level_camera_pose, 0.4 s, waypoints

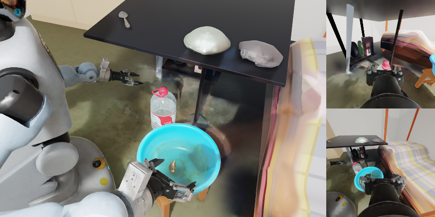R 51 599 341, 52 56 65, 78 -2 -62, 104. L -121 909 1095, 86 41 31, 34 0 -94, 69. Camera 1339, 1 72 69, 100 -1 0
R513650335552556565578498438104 L470727524586541531534500406069

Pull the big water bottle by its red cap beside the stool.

L487738518583542536540500408068
